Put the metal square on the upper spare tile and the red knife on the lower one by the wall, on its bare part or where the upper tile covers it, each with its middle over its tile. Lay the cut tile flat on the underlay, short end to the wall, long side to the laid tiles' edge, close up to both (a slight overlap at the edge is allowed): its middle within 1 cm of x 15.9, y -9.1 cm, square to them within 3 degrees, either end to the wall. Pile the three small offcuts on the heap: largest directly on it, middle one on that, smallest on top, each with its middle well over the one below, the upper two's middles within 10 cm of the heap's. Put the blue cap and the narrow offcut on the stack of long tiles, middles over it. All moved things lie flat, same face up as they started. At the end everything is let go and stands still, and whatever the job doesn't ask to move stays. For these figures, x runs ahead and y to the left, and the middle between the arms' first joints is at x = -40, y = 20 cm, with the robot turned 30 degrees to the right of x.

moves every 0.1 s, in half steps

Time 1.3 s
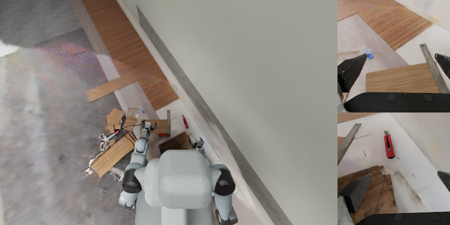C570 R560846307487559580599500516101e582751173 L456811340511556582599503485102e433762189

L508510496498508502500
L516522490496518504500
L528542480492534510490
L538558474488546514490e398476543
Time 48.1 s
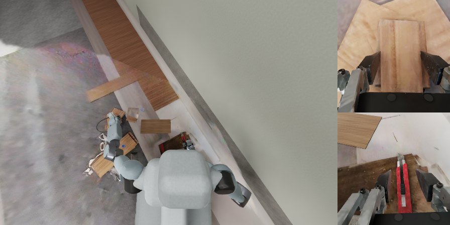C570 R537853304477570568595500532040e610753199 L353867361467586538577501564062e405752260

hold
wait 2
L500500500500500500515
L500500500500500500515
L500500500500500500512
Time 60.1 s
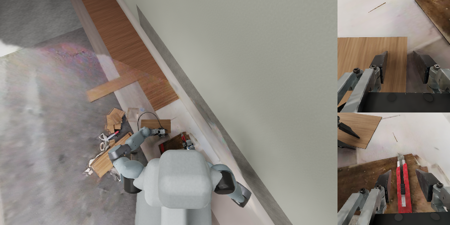C570 R537853304477570568595500532040e610753199 L496871324569570516510513401041e409757255

L500500500
hold
hold
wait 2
L500500506
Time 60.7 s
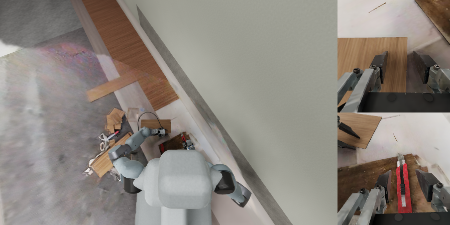C570 R537853304477570568595500532040e610753199 L496871324569570516510513401041e409757256

L500500510
L500500518
L502500522
L504500528500496498500
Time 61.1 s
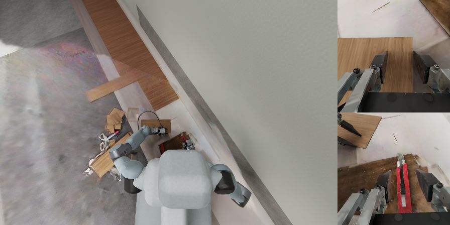C570 R537853304477570568595500532040e610753199 L496871327569570516509513401041e410757257

L506500532500492498500
L506500538500490500500
L506500542500490500500
L506500544500490500500
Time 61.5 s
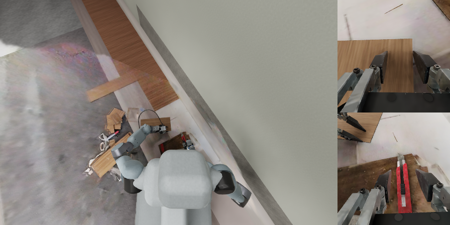C570 R537853304477570568595500532040e610753199 L498871333569570519515512402041e414758260

L504500546500490500500
L502500546502490500500
L500500546502490500500
L500500544500490500500
